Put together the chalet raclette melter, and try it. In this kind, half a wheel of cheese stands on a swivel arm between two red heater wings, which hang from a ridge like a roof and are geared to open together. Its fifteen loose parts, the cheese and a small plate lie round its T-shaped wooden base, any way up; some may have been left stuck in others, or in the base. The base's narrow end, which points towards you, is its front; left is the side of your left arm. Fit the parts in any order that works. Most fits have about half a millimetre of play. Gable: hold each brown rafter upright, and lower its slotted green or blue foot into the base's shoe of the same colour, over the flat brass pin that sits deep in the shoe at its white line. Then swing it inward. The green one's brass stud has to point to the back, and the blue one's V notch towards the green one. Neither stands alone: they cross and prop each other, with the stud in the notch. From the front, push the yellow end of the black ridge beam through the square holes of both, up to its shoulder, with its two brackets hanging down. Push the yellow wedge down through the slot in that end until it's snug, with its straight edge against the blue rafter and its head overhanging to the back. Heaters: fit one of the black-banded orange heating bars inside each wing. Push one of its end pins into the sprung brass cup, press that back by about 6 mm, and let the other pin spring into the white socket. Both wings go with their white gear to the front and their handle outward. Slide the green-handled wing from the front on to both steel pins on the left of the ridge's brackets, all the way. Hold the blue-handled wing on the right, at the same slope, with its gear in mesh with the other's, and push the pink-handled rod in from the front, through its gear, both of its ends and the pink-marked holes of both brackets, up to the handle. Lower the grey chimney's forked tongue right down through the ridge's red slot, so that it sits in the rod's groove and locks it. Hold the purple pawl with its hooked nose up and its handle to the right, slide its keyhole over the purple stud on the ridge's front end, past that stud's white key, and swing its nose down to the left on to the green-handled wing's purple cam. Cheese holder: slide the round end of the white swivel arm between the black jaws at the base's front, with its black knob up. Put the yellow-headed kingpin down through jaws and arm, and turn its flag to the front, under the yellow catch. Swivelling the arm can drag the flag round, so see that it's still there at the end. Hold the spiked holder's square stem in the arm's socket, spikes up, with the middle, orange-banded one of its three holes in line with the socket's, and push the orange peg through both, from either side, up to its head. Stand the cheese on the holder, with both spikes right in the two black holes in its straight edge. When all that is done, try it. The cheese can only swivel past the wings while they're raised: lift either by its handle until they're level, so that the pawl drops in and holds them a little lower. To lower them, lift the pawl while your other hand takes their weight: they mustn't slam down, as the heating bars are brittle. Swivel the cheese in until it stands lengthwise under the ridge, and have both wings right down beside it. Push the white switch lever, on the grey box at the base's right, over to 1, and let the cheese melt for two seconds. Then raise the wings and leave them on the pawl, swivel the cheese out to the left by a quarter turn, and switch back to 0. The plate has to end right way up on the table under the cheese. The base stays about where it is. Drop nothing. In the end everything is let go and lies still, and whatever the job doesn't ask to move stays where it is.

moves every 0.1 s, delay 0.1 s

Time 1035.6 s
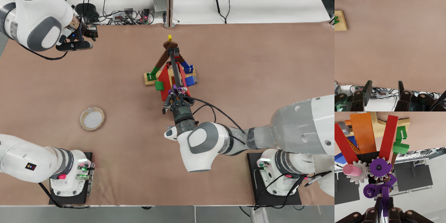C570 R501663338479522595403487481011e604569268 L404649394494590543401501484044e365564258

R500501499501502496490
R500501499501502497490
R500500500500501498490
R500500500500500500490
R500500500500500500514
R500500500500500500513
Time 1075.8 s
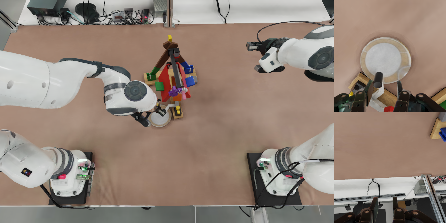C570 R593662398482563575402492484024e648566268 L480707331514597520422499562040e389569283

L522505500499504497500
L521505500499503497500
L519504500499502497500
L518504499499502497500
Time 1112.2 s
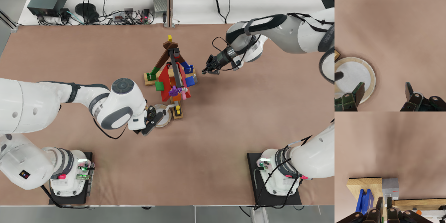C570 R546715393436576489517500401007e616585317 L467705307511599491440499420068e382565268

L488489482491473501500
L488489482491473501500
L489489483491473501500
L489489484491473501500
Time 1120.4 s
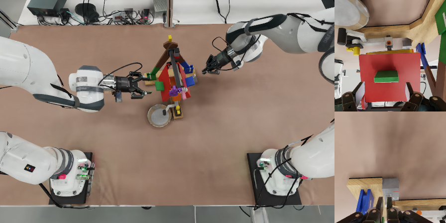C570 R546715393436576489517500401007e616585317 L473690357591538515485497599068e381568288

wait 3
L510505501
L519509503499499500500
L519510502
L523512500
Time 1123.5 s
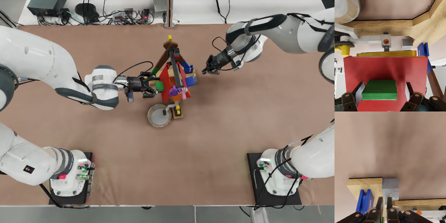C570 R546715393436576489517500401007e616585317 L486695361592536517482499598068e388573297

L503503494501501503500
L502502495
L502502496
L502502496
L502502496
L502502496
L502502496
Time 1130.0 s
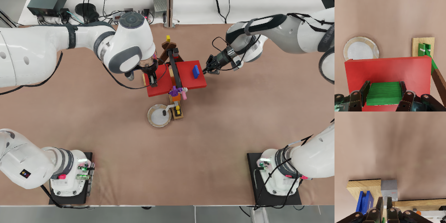C570 R546715393436576489517500401007e616585317 L478676356510599506482496598051e385567281

L500508505
L500508505
L500508505
L500508505
L500508505
L500508505
L500508505
L500511505499502496490
L500513505500502492490
L500515505500503489490
L500516504501503488490
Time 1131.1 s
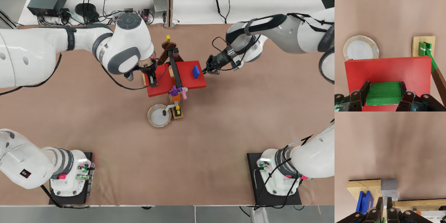C570 R546715393436576489517500401007e616585317 L478677356514599506482496598051e384567280

L501516504501503488490
L501515504502503488490
L502515504502503488490
L502514504502503489490
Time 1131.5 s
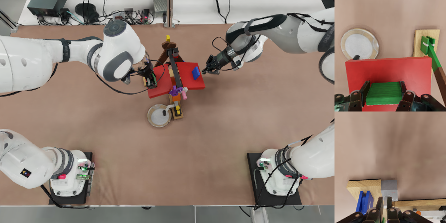C570 R546715393436576489517500401007e616585317 L478680356526596507482497598051e382566278

L502511504502503492490
L501510504501502496490
L501508504
L502508504
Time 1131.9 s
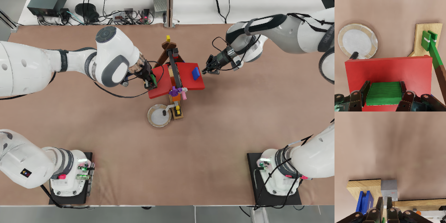C570 R546715393436576489517500401007e616585317 L478681356533594509483497598051e382566277

L501508504
L501508504
L501508504
L502508504
L501508504
L501508504
L501508504
L501508504
L501503504498501507490
L500497504497501514490
L501492504496500521490
L502489504495500525490
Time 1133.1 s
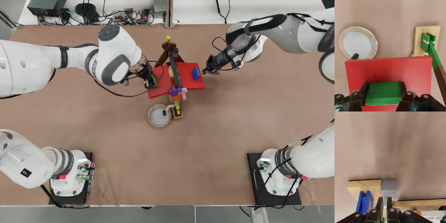C570 R546715393436576489517500401007e616585317 L477680356527596508483496598051e382566277

L503489504494500527490
L504489505494500528490
L505491506495500525490
L505493506495500522490
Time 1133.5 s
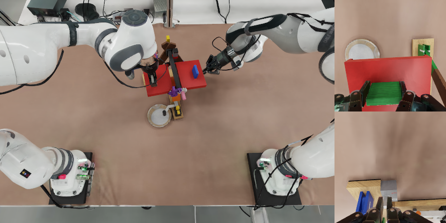C570 R546715393436576489517500401007e616585317 L478675356504600504483496598051e386567282

L503501506497501511490
L501508506499501502490
L499510506
L499513506501502495490
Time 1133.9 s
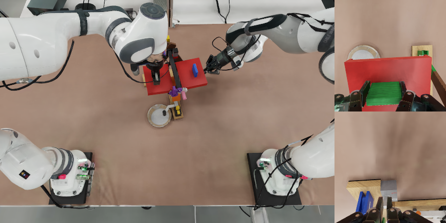C570 R546715393436576489517500401007e616585317 L479673356494600502483497598051e390569286

L498515506501502491490
L498515505501502491490
L498516506501502489490
L498517505501502488490
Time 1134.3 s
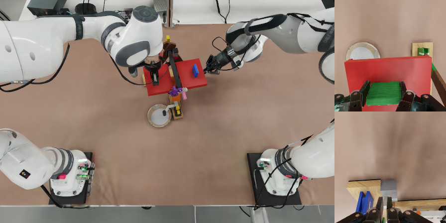C570 R546715393436576489517500401007e616585317 L478674356501600504482497598051e388568284

L499516505501502490490
L499514505501502493490
L500511505500502497490
L500510505499502498490
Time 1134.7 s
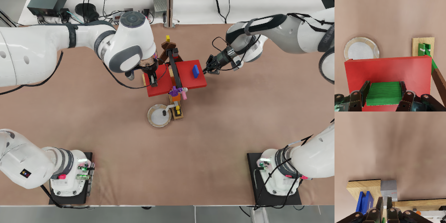C570 R546715393436576489517500401007e616585317 L478676356509599506482496598051e385567281

L500509505499502499490
L500509505
L500509505
L500509505
L500509505
L500509505
L500509505
L500509505
L500509505
L500511505499503496490
L500513505500503492490
L500516505501503489490
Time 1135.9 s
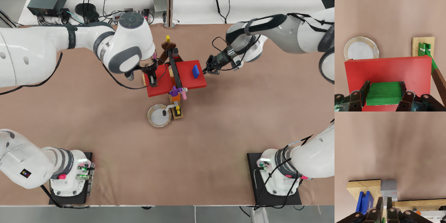C570 R546715393436576489517500401007e616585317 L478676356511599506482496598051e384567280

L501517505501503488490
L501517505502503488490
L501516505502503488490
L502516505502503488490
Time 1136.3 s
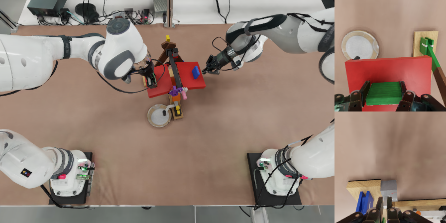C570 R546715393436576489517500401007e616585317 L478679356523597507481497598051e383566278

L502515505502503488490
L502512504501503492490
L502509504501503496490
L502508504
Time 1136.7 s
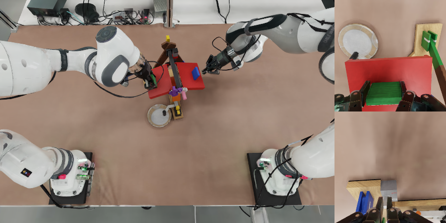C570 R546715393436576489517500401007e616585317 L478681356533594509482497598051e382566277

L502508504
L502508504
L502508504
L502508504
L502508504
L502508504
L502508504
L502508504
L502508504
L501504502500501500490
L501501499
L501501500500500500522
L501501500500500500522
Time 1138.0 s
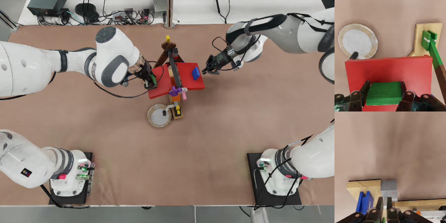C570 R546715393436576489517500401007e616585317 L478681356533594509483497598051e381566277

L501501500500500500522
L500502498500500500516
L498506496
L498507496
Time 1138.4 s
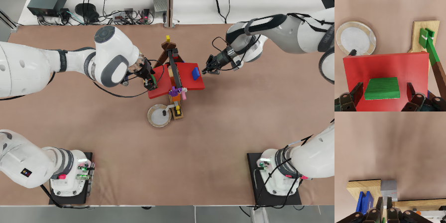C570 R546715393436576489517500401007e616585317 L478679357535593511482495598072e381565276

L497508496
L497508496
L497508496
L497508496
L497508496
L497508496
L496501496
L495493497
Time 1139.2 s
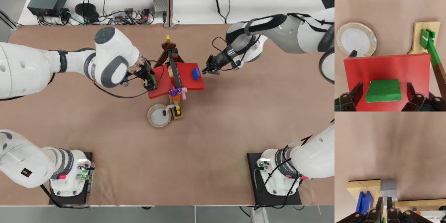C570 R546715393436576489517500401007e616585317 L478680357534593510482495598072e381565276

L493482497
L489472496
L486465495
L483461495
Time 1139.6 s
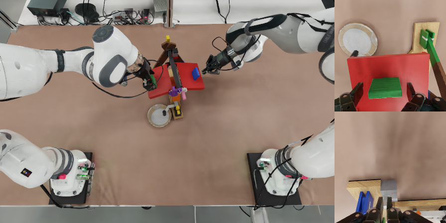C570 R546715393436576489517500401007e616585317 L477677356534593510483495598072e380565274

L486470497
L489481498
L494491487500507503467
L497496475501513505467
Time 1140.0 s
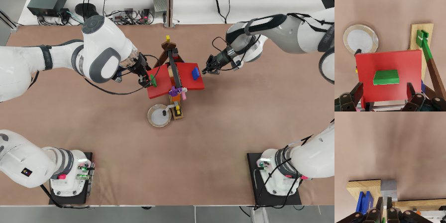C570 R546715393436576489517500401007e616585317 L474668355534593511483495598072e376564267

L499497465504520507468
L499495460506524508484
L497495461508526508500
L495496465508527509500
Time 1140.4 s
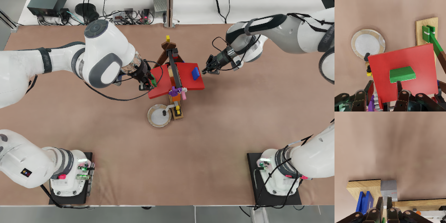C570 R546715393436576489517500401007e616585317 L476668346531595508500492600039e374564264

L494498469508528509500
L494499472508528510500
L495500474508528509500
L495500475508528509500
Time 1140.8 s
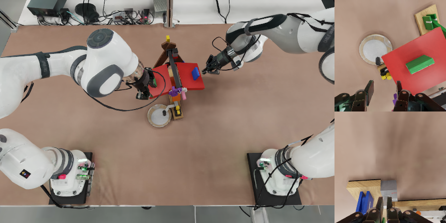C570 R546715393436576489517500401007e616585317 L477668336527596507526485595039e372564260

L495500476508528509500
L495500477508528509500
L495500478507528509500
L495500479507528509500
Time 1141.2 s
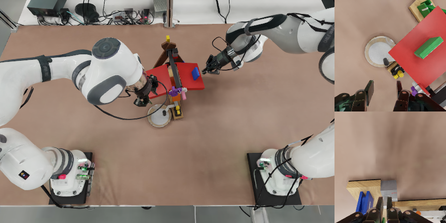C570 R546715393436576489517500401007e616585317 L477669328522597507551482584039e371564258

L495500481507528509500
L496500482507528509500
L496500483507528509500
L496500483507528509500
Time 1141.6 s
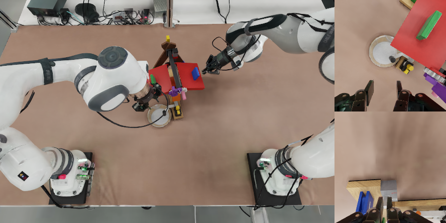C570 R546715393436576489517500401007e616585317 L478671321517598508573482566039e371564257

L496501484506528509500
L496501485506528509500
L496501486506528509500
L496501487506529509500
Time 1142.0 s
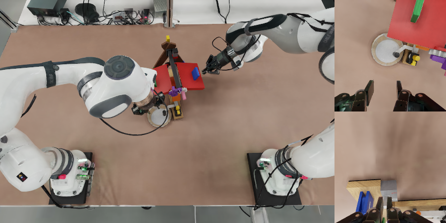C570 R546715393436576489517500401007e616585317 L478672316513599509588485544039e371564256

L497502488506529509500
L498502489505529510500
L498503490505528510500
L499504491505528510500
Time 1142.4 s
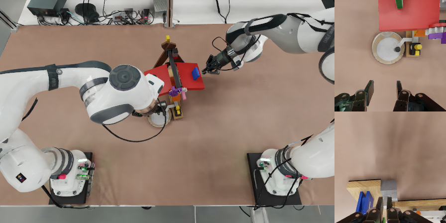C570 R546715393436576489517500401007e616585317 L477673311508599511598490518039e371564256

L501505492504528509500
L503506492504529509500
L503507493503529510500
L504508494503529510500
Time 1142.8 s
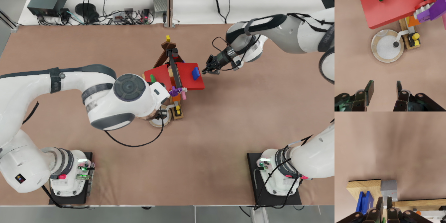C570 R546715393436576489517500401007e616585317 L477674308505599514600496491039e371564256

L504509495503529511500
L506509496503529510500
L507509496502529511500
L508508497502528511500
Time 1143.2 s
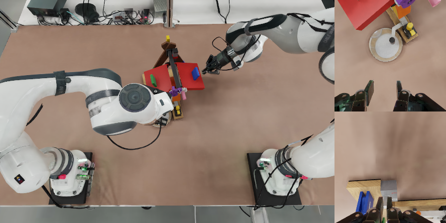C570 R546715393436576489517500401007e616585317 L477676305501599516593505465039e372564256

L508508498502528511500
L509507499502528511500
L509508500501529511500
L509508500501529511500
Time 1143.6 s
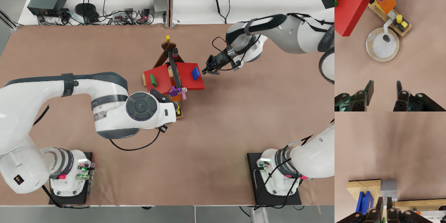C570 R546715393436576489517500401007e616585317 L477679303498598519580513442039e374564258

L510508501501529511500
L510508502502528511500
L510509502502528511500
L510509502502528511500
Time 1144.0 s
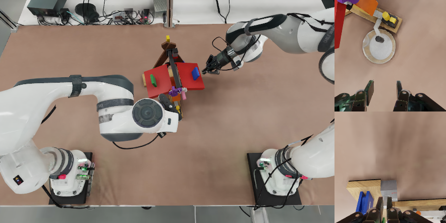C570 R546715393436576489517500401007e616585317 L478681302495597522560520423039e376564260

L510509503501528511500
L510509504501528512500
L510509506501528512500
L511510506501528512500
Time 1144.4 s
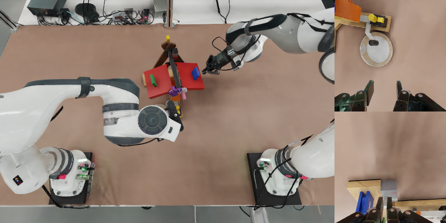C570 R546715393436576489517500401007e616585317 L478684302493597525536526410039e379564262

L511511506501528512500
L511511507501528512500
L511511508501528512500
L511511508502528512500
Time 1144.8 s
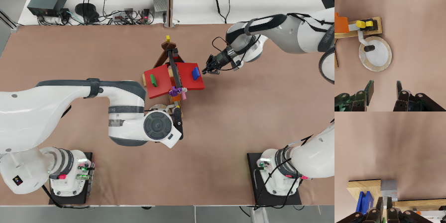C570 R546715393436576489517500401007e616585317 L479686303491595528509529405039e382565265

L512511509502528512500
L512511509501528512500
L513512510501528512500
L513512511501528512500
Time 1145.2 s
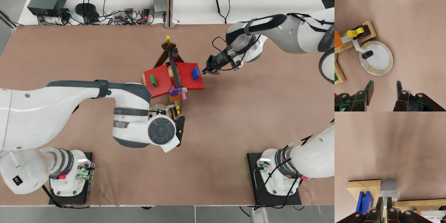C570 R546715393436576489517500401007e616585317 L480689304490594532481530407039e385565267

L514513512501528512500
L514514512501527512500
L515514513501527512500
L515515514501527512500
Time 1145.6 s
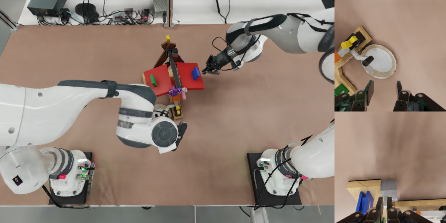C570 R546715393436576489517500401007e616585317 L481693307489593536454528415039e389566270

L516515515501528513500
L516516516501528513500
L516517518501527512500
L516517519502527512500
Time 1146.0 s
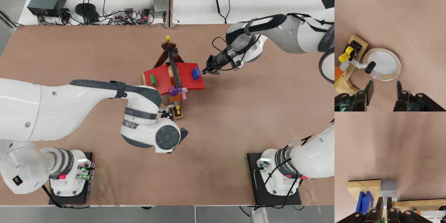C570 R546715393436576489517500401007e616585317 L483696309489591540431522431039e393568273

L516518522502527512500
L516518524501527513500
L516520527501526512500
L516520528501524511500
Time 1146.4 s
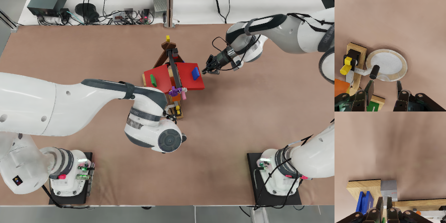C570 R546715393436576489517500401007e616585317 L485700313489589545414514452039e396570276

L515518525500519509500
L514517522500516507500
L514514520500514506500
L513512519500512505500
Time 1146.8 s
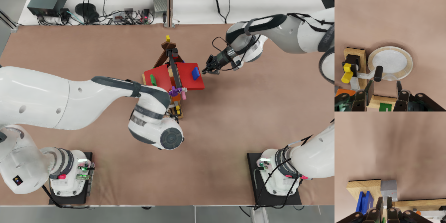C570 R546715393436576489517500401007e616585317 L486704318489587547406506467039e400572280

L513511518500511504500
L513511518500510503500
L512512518500510503500
L512512518500509504500
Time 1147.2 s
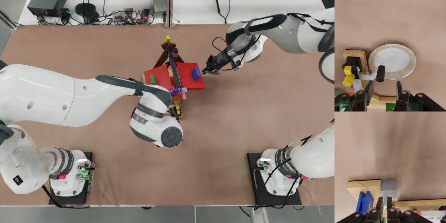C570 R546715393436576489517500401007e616585317 L487706321490587549403503475039e401573282

L511511515500508503500
L511509513500506502500
L510507511500505501500
L510506510500504501500
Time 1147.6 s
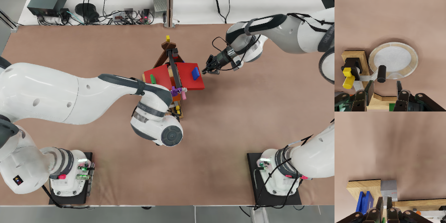C570 R546715393436576489517500401007e616585317 L487707322490587549402501479039e402573283

L510506510500504501500
L510506510500503501500
L509506510500503501500
L509506510500503501500
L509506510500503501500
L509506510500503501500
L509506510500503501500
L508506509
L506505506
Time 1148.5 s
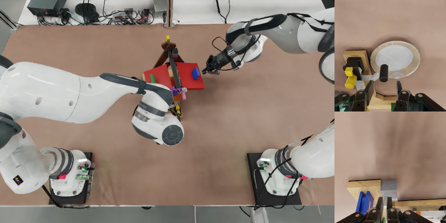C570 R546715393436576489517500401007e616585317 L488707324491586549402501481039e403574284

L503503503
hold
L500498499
L499497498
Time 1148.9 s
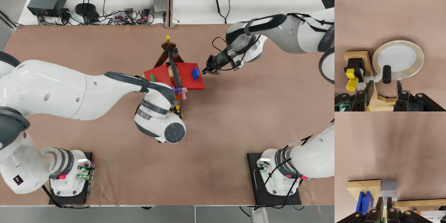C570 R546715393436576489517500401007e616585317 L490709325491587549402500482039e405576286

L499497498
L498497498
L498497498
L498497498
L498497498
L498497498
L498497498
L498497498
L498506504
L498515508500500499500
L497516508
L496522509
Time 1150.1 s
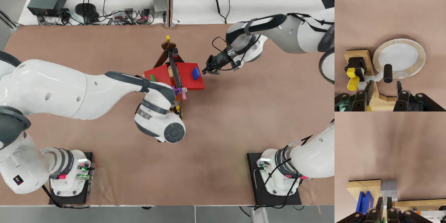C570 R546715393436576489517500401007e616585317 L490710326492586550401500483039e405576286

L496523508
L497522508
L498518506499497499500
L499515506499497499500
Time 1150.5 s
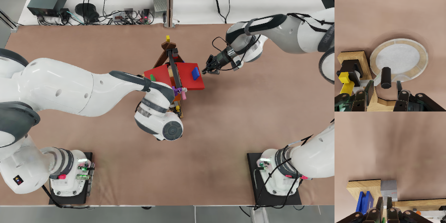C570 R546715393436576489517500401007e616585317 L489715329491587549401499484039e407578289

L501513506
L502512507
L503512507
L502513507
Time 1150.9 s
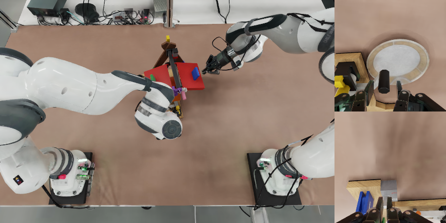C570 R546715393436576489517500401007e616585317 L488718330491587549401499483039e408579290

L502512506
L502510504
L503507503
L503505502
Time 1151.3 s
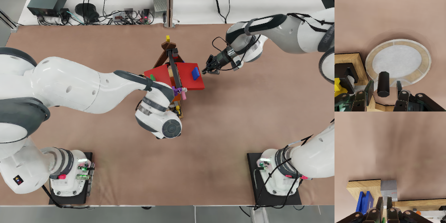C570 R546715393436576489517500401007e616585317 L488720331491587549401499483039e409580291

L503504502
L503504502
L503504502
L503504502
L503504502
L502504502
L502504502
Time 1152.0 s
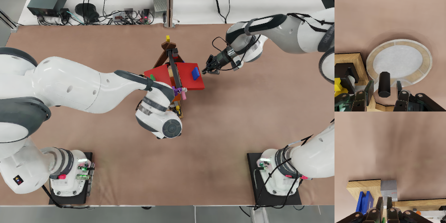C570 R546715393436576489517500401007e616585317 L488720331491587549402500483039e409580292

L501503501
L501502501
L501502501
hold
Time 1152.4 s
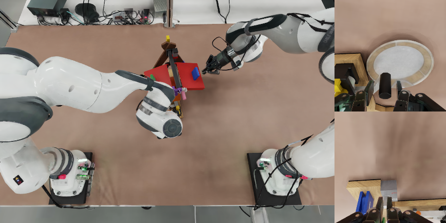C570 R546715393436576489517500401007e616585317 L488721332491587549402500482039e410581292

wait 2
L500501501500500500461
L500501501500500500461
L500501501500500500462
L500500500500500500479
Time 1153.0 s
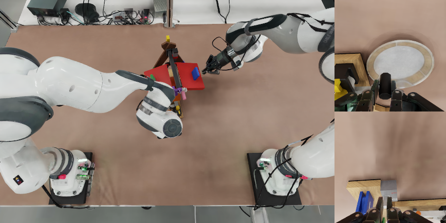C570 R546715393436576489517500401007e616585317 L488721332491587549402500482021e410581292

L500500500500500500479
L500500500500500500479
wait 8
L502501495500492500490
L504501490500485500490
L506501486500478500490
L508500483500474501490
